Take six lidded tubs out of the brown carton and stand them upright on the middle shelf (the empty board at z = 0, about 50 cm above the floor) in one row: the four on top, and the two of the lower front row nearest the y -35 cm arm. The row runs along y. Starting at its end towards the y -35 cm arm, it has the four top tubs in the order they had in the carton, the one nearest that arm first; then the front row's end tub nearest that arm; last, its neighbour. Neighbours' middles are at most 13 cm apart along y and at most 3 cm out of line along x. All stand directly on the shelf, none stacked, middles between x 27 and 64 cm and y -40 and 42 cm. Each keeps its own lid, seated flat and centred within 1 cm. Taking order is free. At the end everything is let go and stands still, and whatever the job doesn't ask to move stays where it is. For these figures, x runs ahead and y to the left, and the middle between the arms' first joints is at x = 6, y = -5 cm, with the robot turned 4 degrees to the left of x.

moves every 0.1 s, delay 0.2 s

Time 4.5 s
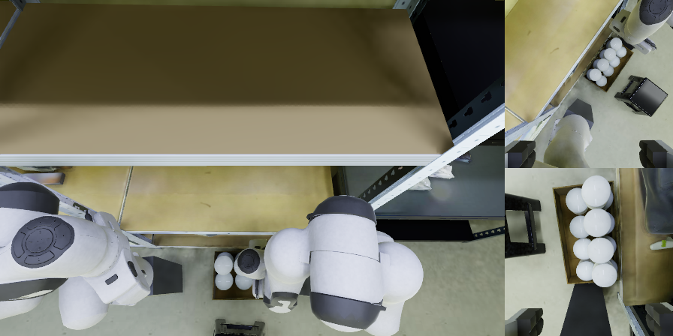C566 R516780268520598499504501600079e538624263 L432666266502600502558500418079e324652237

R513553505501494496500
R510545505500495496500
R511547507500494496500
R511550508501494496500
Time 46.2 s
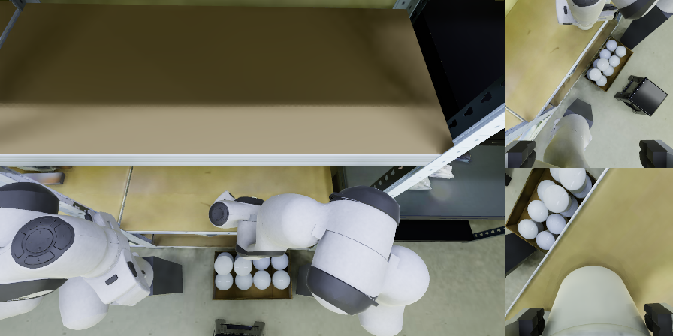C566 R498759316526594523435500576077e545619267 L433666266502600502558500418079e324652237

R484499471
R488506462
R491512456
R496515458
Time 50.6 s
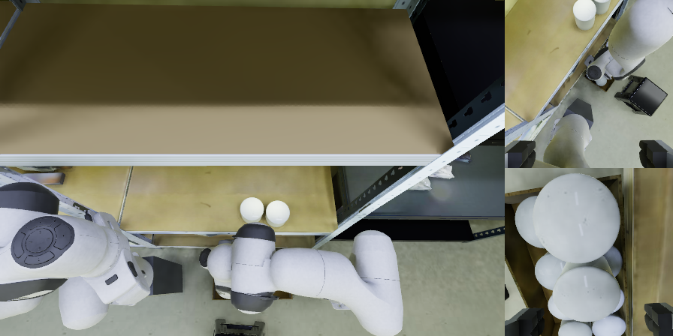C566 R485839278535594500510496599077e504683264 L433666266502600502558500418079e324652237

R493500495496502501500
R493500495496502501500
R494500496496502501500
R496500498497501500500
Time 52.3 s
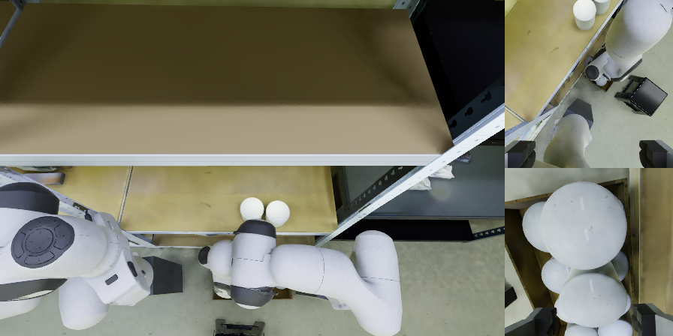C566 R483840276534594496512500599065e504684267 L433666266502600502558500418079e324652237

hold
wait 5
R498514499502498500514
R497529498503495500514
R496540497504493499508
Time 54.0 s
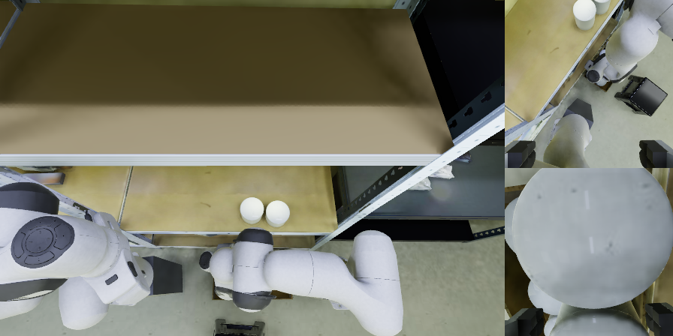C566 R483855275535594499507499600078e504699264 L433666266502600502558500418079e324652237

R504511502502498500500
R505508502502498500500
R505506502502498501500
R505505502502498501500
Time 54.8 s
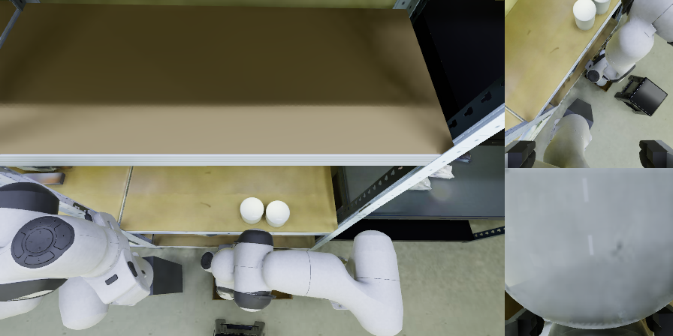C566 R484858275536593499507499600078e504703264 L433666266502600502558500418079e324652237

R503503502502498502500
R503503502502498502500
R503503502502498502500
R503502501502498502500
R502501501
hold
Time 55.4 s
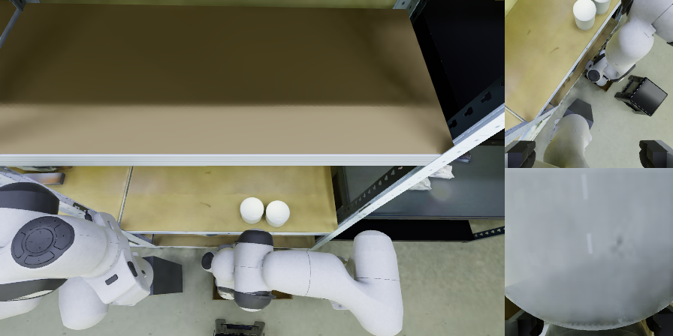C566 R485859276535594500505498600078e504703264 L433666266502600502558500418079e324652237

hold
hold
hold
hold
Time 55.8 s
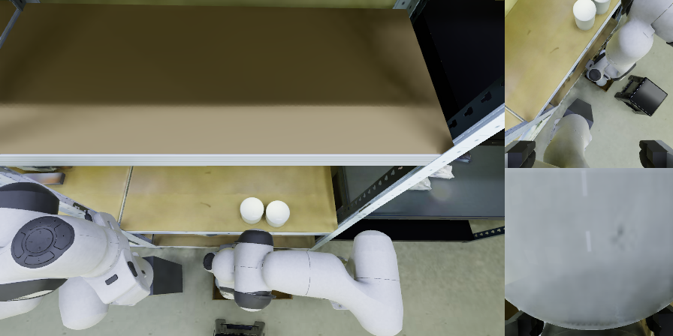C566 R485859276534594501504498600078e504704264 L433666266502600502558500418079e324652237

hold
hold
hold
R501499500
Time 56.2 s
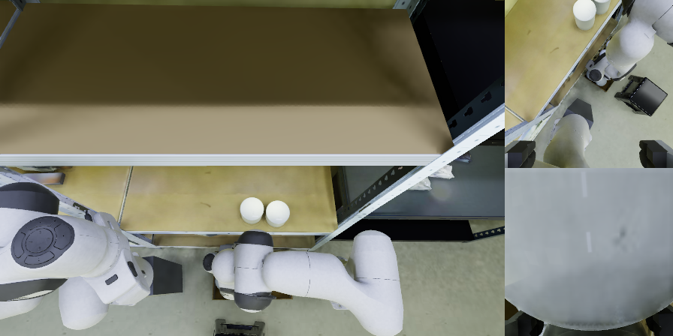C566 R485859276534594501505497600078e504704263 L433666266502600502558500418079e324652237

R502499499
R503499499
R504499499
R503499499
R503499499
R502499499
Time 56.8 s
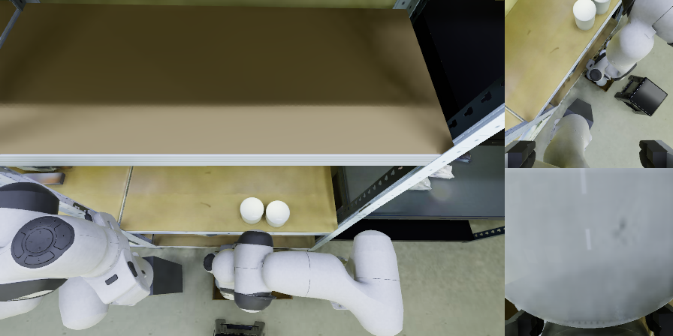C566 R486859276534594502505497600078e504704263 L433666266502600502558500418079e324652237

R502499499
R501499499
hold
hold
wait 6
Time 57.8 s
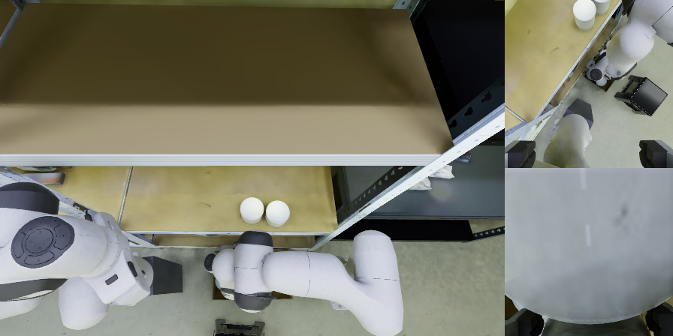C566 R487859276534594502505497600078e504704263 L433666266502600502558500418079e324652237

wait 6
R500500499500500499493
R500500499500500500493
R500500499500500500494
R500500499500500500495
R500500499500500500495
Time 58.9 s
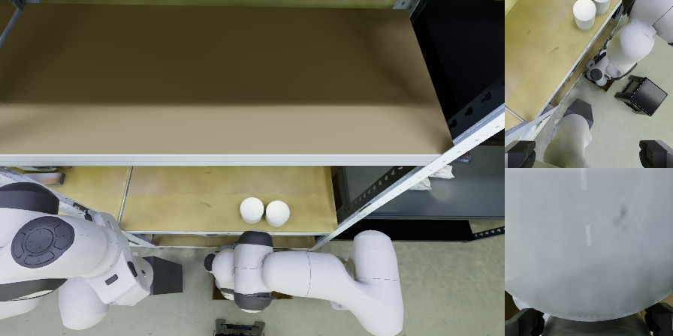C566 R487859276534594502505497600077e504703263 L433666266502600502558500418079e324652237

R500500499500500500505
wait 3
R501493500500501500490
R502486500
R502472500
R502459501499500500490
R501442499
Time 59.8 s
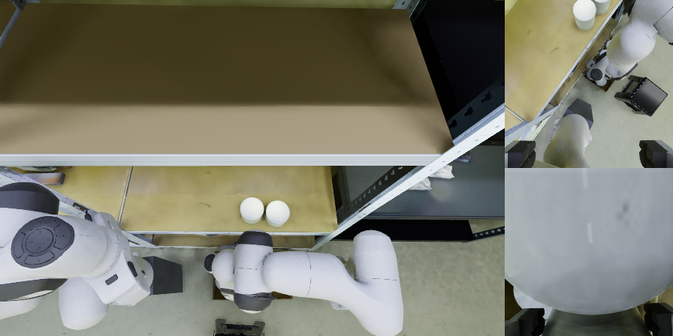C566 R487857275535594502505497600076e504700263 L433666266502600502558500418079e324652237

R501428498498500500490
R502419496
R504414495
R505412493497495499490
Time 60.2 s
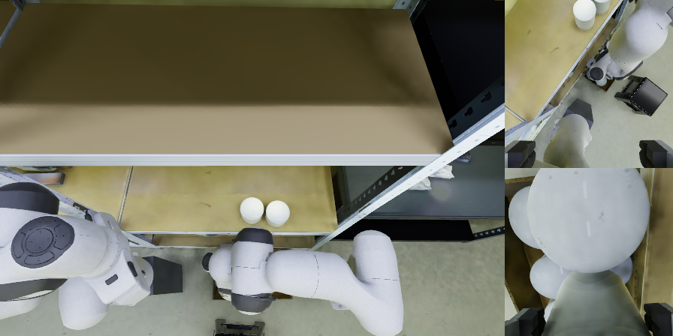C566 R486844275534594501506497600076e504689263 L433666266502600502558500418079e324652237

R506412492497491499490
R504413492497485498490
R502413493498481498490
R497415496498478498490
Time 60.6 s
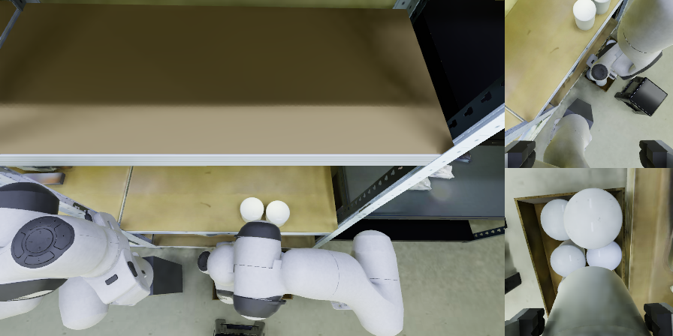C566 R485822273533595501502498600076e507667262 L433666266502600502557500418079e324652237

R492416501499477498490
R488417504500476498490
R485418507500476498490
R484419510500476498490
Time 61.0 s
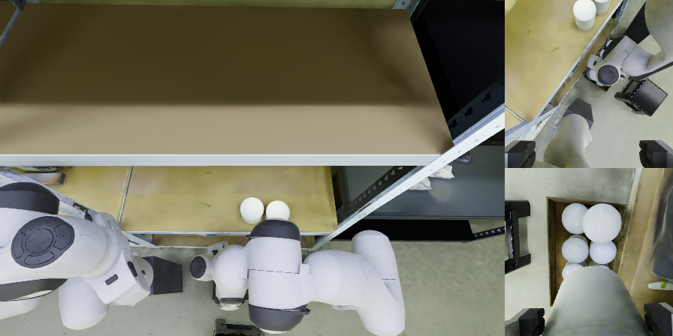C566 R481796270532595507480499598076e517645258 L433666266502600502557500418079e324652237

R484420513500476498490
R484422521499475498490
R485424528499475498490
R488432541499475497490
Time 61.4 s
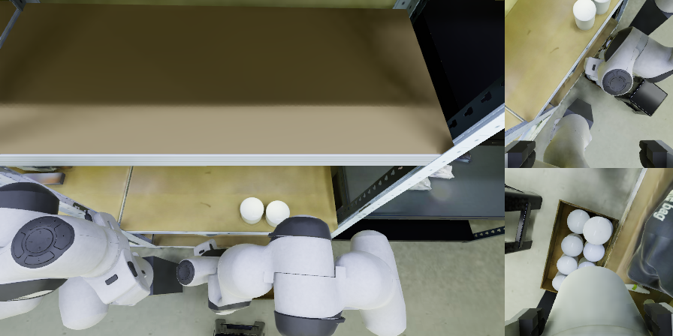C566 R475774272529594515459498591076e529631257 L433666266502600502557500418079e324652237

R490439551499475497490
R495457557499479497490
R498471559499483498490
R500482558499486497490
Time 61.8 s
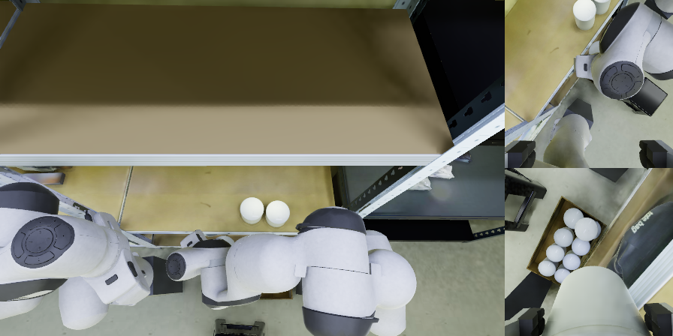C566 R471757281526594521441498581076e538623259 L433666266502600502557500418079e324652237

R501491541499490497490
R500496540499493498490
R498498542499494499490
R496499550499495499490
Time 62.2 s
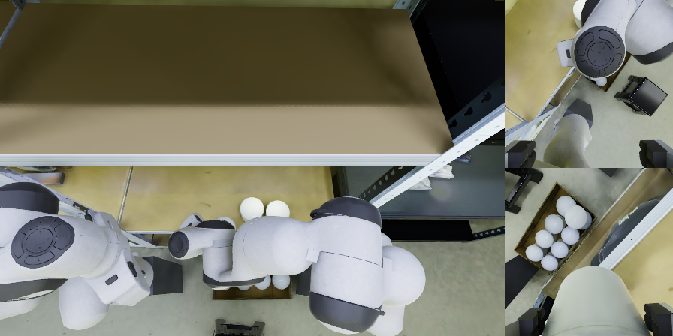C566 R472751295524594524432499574076e542621263 L433666266502600502557500418079e324652237

R495500543499496500490
R494506542500497500490
R493512537500497500490
R493515535500497499490
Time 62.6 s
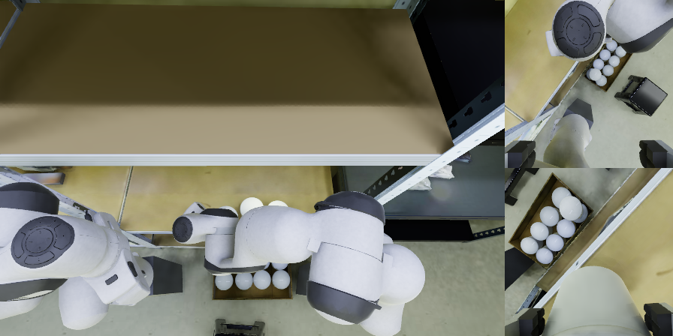C566 R474750306524594524431500572076e542621265 L433666266502600502557500418079e324652237

R493516534500497499490
R492515532500497499490
R492513528500497499490
R491509523500497499490
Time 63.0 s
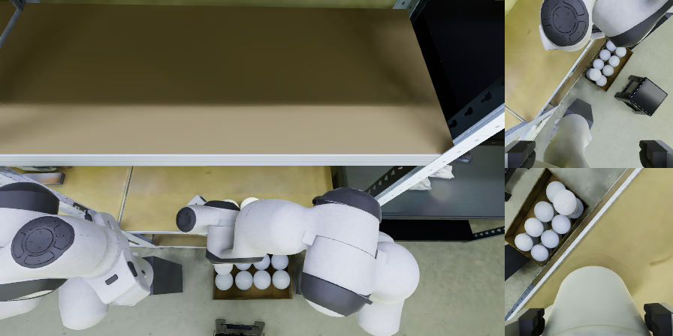C566 R475753312524594524431499572076e541622268 L433666266502600502557500418079e324652237

R491510518500497500490
R491511515500497500490
R492513513500497500490
R493514513500497499490
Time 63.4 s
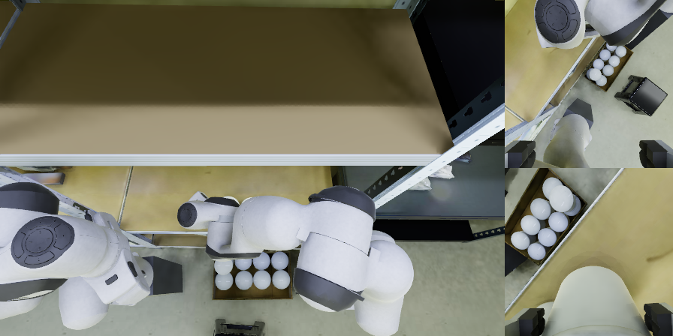C566 R475755315524594524431500572076e539624269 L433666266502600502557500418079e324652237

R493515514500497499490
R492512514
R492509514
R492506514
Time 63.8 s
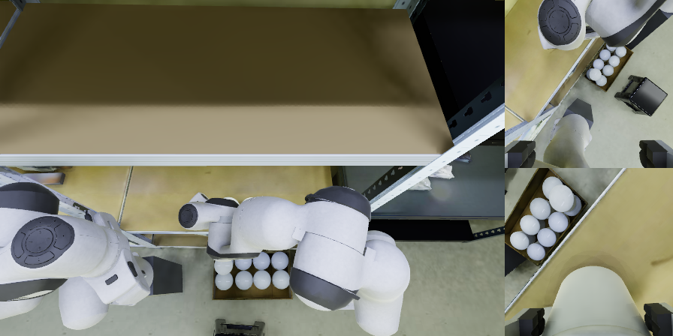C566 R475758315525594524430500572076e537625269 L433666266502600502557500418079e324652237

R492504514
R492504514
R492504514
R493504512
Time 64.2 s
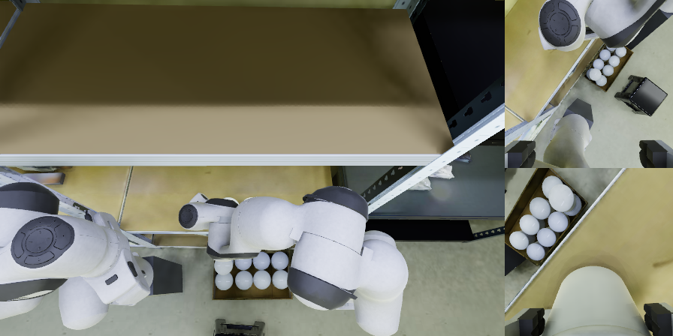C566 R474758316525594524430500572076e536626270 L433666266502600502557500418079e324652237

R495504508
R497503504
hold
hold
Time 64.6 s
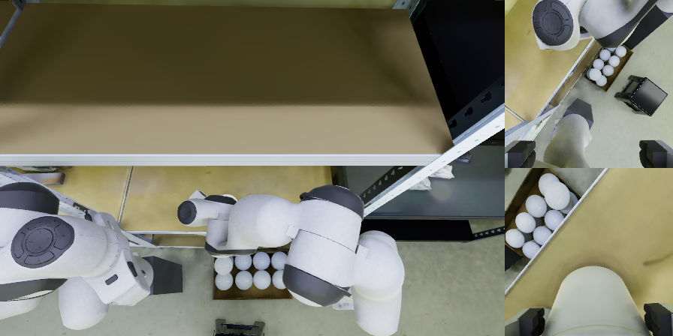C566 R473759319524594525429500571076e535627271 L433666266502600502557500418079e324652237

R501499498
R501499498
R501499498
R501499498
R501499498
R501499498
R501499498
R501499498
R501499498
R501499498
R501499498
R501499498
R501499498
R501499498
R500499496500500500514
R498498495
R495498491
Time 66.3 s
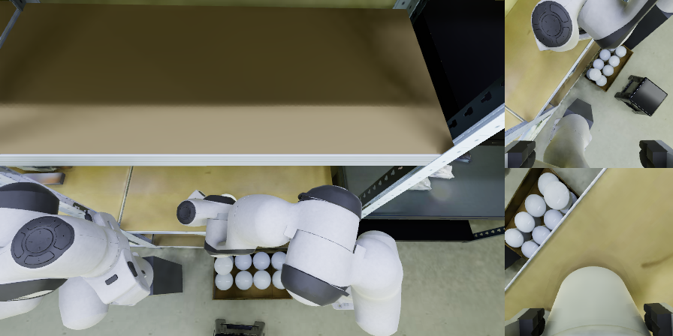C566 R472760319524594525429500570076e534628271 L433666266502600502557500418079e324652237

R491497489
R488498480
R486499472
R486504463
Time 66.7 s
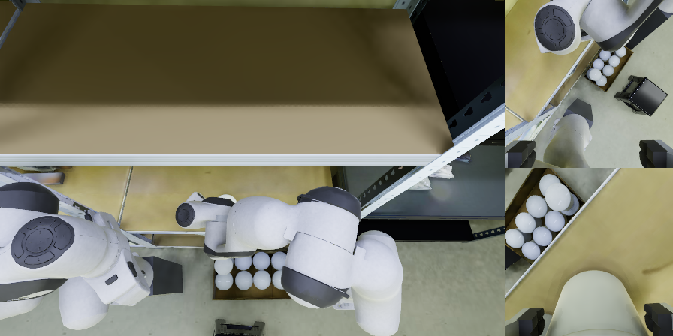C566 R471760317524594525427500569077e534628270 L433666266502600502557500418079e324652237

R488509458500504500500
R491512460500504499500
R494518460500508498500
R496522461501511498500
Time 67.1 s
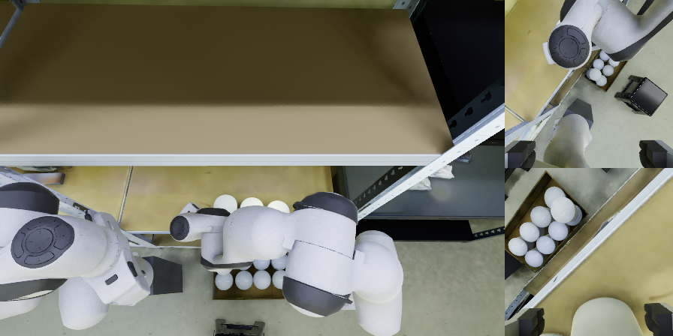C566 R467760306522594525427499568077e533628267 L433666266502600502557500418079e324652237

R496526460501514498500
R495529459501518498500
R494531460501521498500
R492528467501520498500
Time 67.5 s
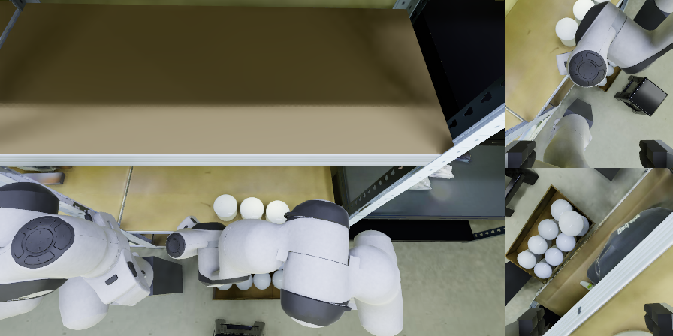C566 R466765294524595522432500574077e530630263 L433666266502600502557500418079e324652237

R491531469501521498500
R490535470501522498500
R491534474501521498500
R491540476501521497500
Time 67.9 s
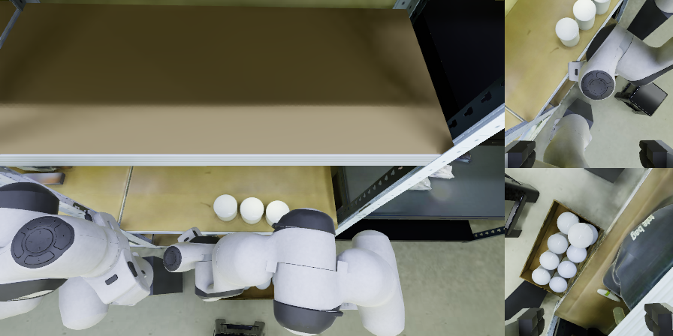C566 R465772282527595517446500584077e526634260 L433666266502600502557500418079e324652237

R492544478501522497500
R492542482502520498500
R492547486502521498500
R491551489501522499500
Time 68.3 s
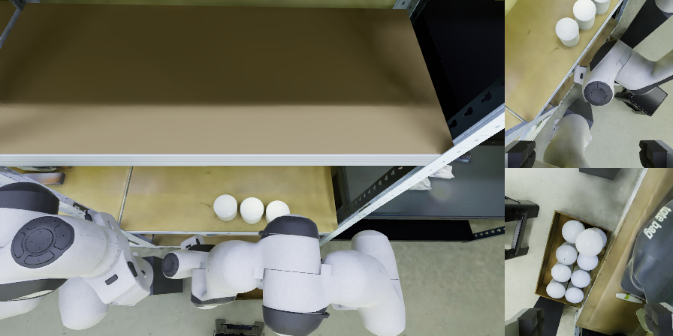C566 R464781275531595511463501593077e520640258 L433666266502600502557500418079e324652237

R490549492501520499500
R488553496501521500500
R487555498501522500500
R487552500500521501500
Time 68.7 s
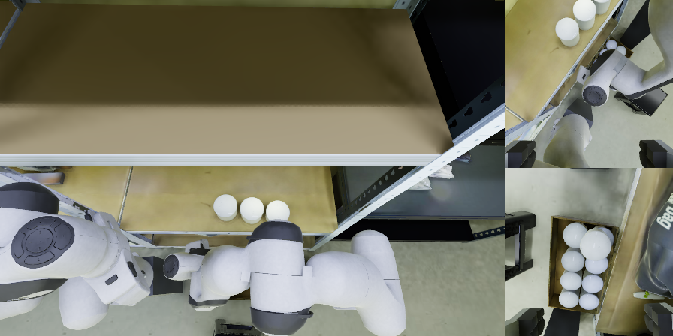C566 R464793271534594506481500598077e515648258 L433666266502600502557500418079e324652237

R487554502500520501500
R486556505499521501500
R486555506499520501500
R485557508499516501500
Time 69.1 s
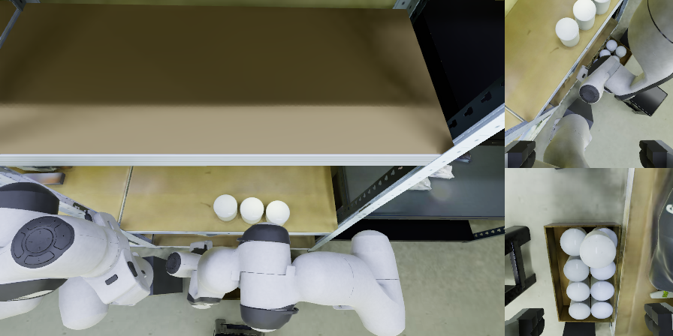C566 R463807271535594501501499600077e509660259 L433666266502600502557500418079e324652237

R485559509499511501500
R484558509499508501500
R486548506499507501500
R486544505499506501500
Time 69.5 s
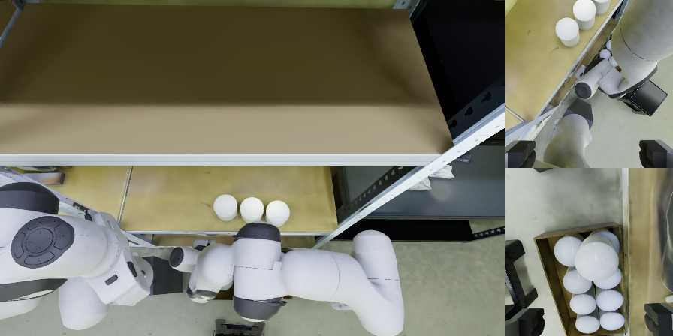C566 R462818274535594497510499599077e506670262 L433666266502600502557500418079e324652237

R487538505499505501500
R487534504499504501500
R488531504499504501500
R490527504499504501500
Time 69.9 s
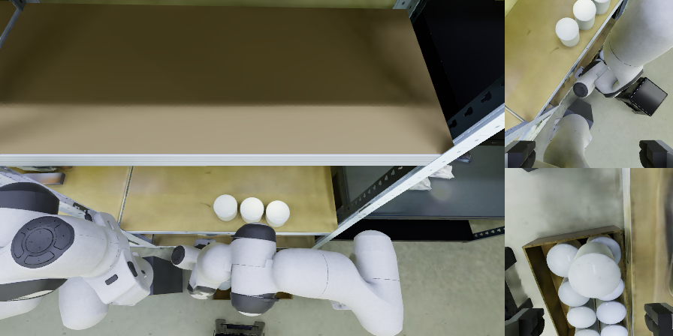C566 R460828276535594497512499599077e504681263 L433666266502600502557500418079e324652237

R491524503499504500500
R492521503499504500500
R493520503499504500500
R493519503499504500500
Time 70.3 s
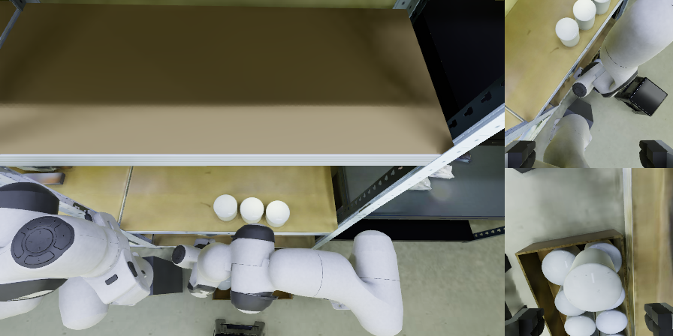C566 R459834277534594497512499599077e503687264 L433666266502600502557500418079e324652237

R494519503499504500500
R495516502499503499500
R495513501499503499500
R496510500499503499500
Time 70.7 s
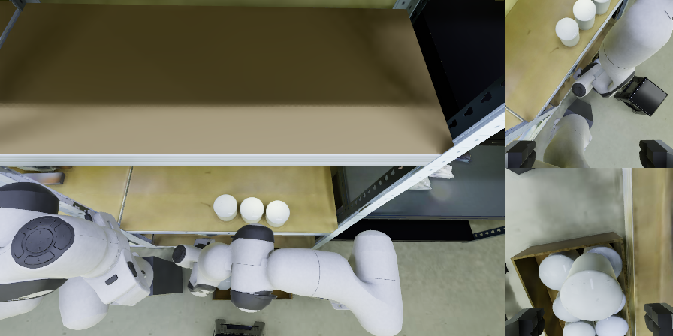C566 R458837278533594497513499599077e503690265 L433666266502600502557500418079e324652237

R496508500499503499500
R497507500499503499500
R497507500499503499500
R498507500499503499500
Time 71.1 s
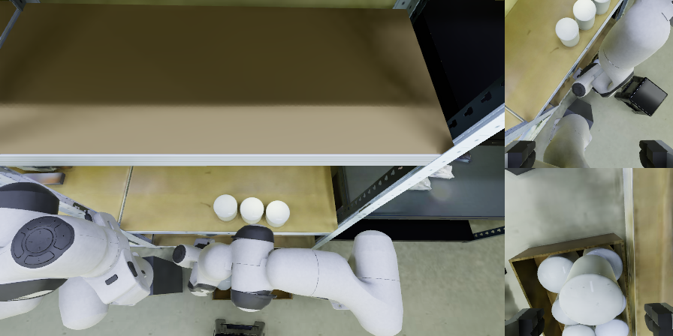C566 R458838278533594497513499599077e503691265 L433666266502600502557500418079e324652237

R498506500
R499504500
hold
hold
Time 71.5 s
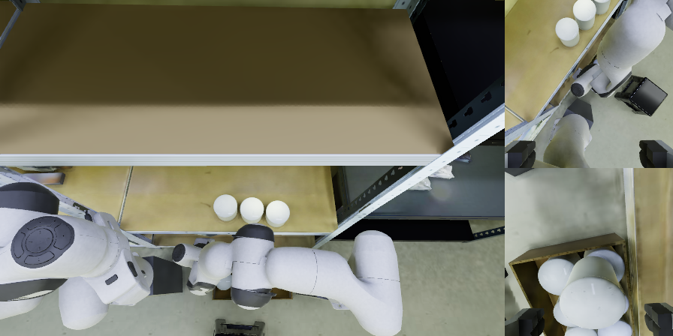C566 R457839278534594495515500599077e504693266 L433666266502600502557500418079e324652237

hold
R500498500
R501498501
R501498501
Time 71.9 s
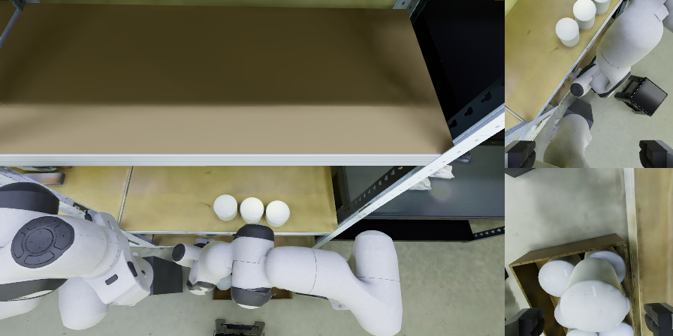C566 R457840278534594495516500599077e504694266 L433666266502600502557500418079e324652237

R501498501
R501498501
R501498501
R501498501
R501498500
R501498500
R501498500
R501498500
R501498500
R501498500
R501498500
R501498500500500500488
R502498500500500500488
